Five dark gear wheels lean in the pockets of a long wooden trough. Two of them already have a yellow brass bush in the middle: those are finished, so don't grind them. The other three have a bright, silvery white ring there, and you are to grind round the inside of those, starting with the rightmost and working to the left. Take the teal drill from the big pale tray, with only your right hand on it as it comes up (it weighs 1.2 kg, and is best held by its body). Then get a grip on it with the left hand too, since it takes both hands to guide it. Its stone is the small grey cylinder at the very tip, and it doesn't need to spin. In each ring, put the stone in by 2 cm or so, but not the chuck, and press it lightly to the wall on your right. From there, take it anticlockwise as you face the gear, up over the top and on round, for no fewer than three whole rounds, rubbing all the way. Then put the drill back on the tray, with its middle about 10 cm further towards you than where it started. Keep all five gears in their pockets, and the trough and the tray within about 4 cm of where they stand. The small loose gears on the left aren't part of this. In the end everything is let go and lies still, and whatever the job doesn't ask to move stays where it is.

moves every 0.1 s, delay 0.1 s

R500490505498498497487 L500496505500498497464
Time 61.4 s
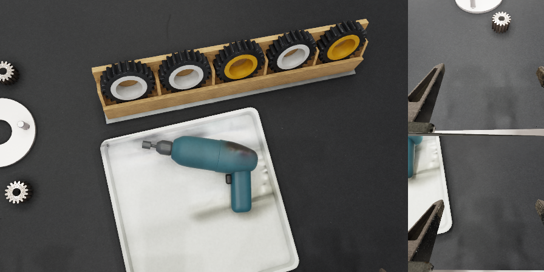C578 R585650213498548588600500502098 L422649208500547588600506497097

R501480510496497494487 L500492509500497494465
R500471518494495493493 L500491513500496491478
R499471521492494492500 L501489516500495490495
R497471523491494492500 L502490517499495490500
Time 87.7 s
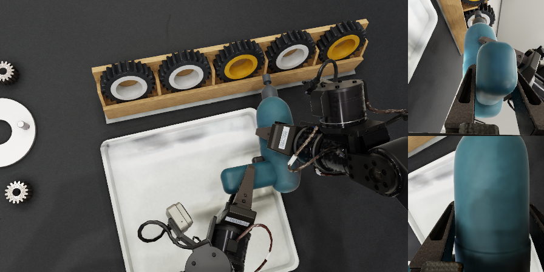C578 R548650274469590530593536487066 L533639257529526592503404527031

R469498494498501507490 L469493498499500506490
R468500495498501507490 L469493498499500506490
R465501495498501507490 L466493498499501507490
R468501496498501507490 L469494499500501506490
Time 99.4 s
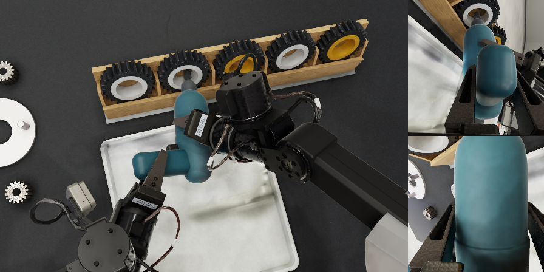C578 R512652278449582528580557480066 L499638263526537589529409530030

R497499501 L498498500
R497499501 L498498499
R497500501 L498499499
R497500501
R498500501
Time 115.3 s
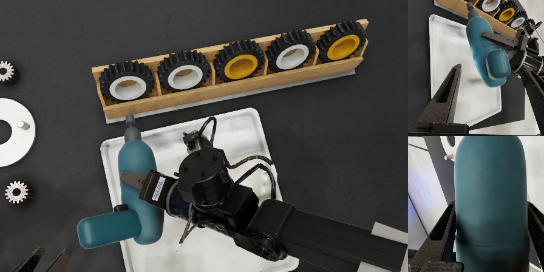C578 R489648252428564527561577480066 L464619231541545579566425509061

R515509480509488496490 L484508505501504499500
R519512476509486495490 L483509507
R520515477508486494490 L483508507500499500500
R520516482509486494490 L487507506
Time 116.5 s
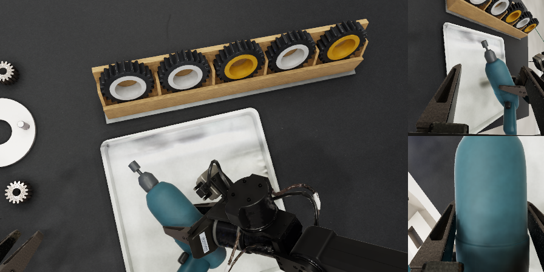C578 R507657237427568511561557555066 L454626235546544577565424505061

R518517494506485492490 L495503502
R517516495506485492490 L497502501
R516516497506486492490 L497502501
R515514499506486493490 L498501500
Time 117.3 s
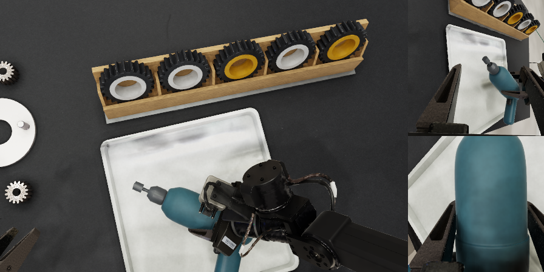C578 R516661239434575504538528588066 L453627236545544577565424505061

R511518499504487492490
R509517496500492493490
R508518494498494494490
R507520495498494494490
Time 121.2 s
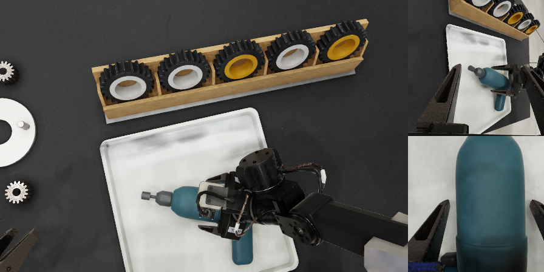C578 R520674242440580501518513597086 L453627236545544577565424505061

hold
R504489501
R507478502
R514458505
R520444508502501502500
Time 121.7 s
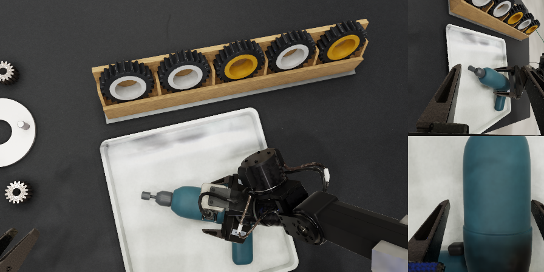C578 R524669241443582497518516597086 L453627236545544577565424505061

R528439507503501503500
R531440505504501503500
R528454502503501502500
R523465502503501502500
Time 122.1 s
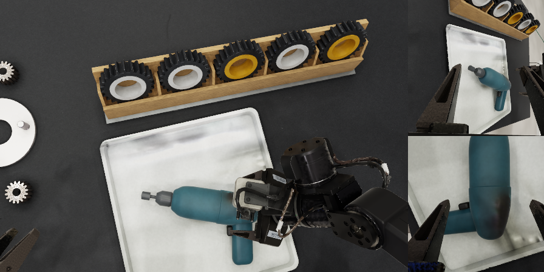C578 R535649242441581498518515597086 L453627236545544577565424505061

R513481502
R504491502
R500495501
R499496500
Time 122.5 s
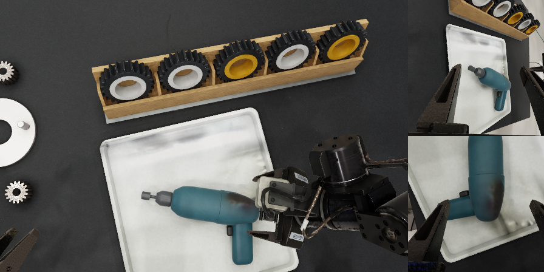C578 R538646242441581499519515597086 L453627236545544577565424505061

R499497501
R500497501
R500497501
R499498500
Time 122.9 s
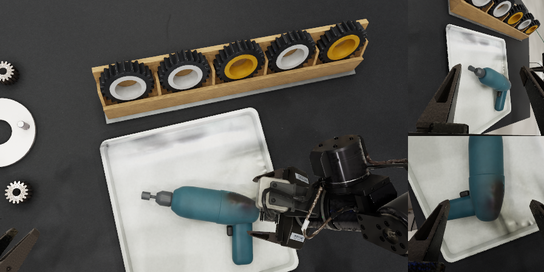C578 R538645242441581499519514597086 L453627236545544577565424505061

hold
hold
hold
hold
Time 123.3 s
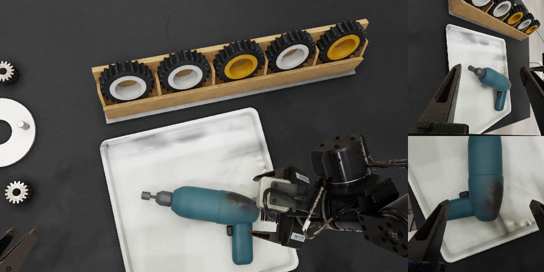C578 R538645243441580500519514597086 L453627236545544577565424505061

hold
hold
hold
hold
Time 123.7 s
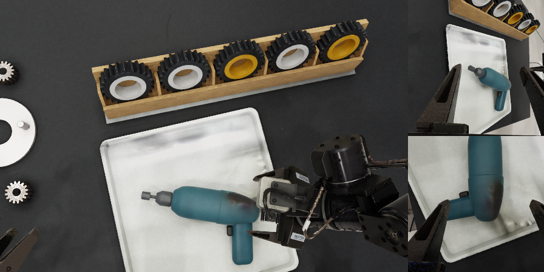C578 R538645243441580500519514597086 L453627236545544577565424505061

hold
hold
hold
hold
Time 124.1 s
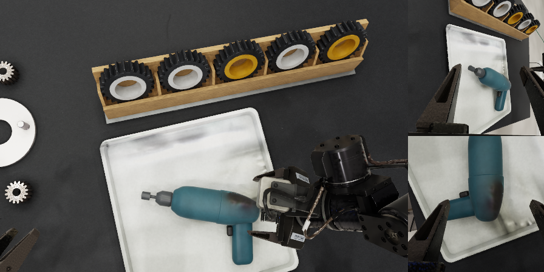C578 R538645242441580500519514597086 L453627236545544577565424505061

hold
hold
hold
hold
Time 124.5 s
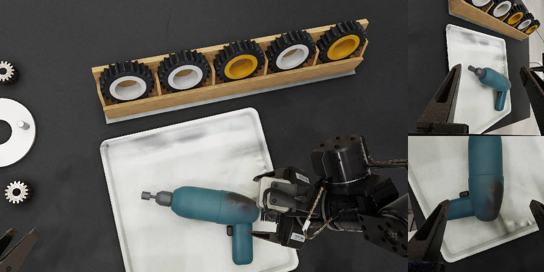C578 R538645242441580500519514597086 L453627236545544577565424505061

done
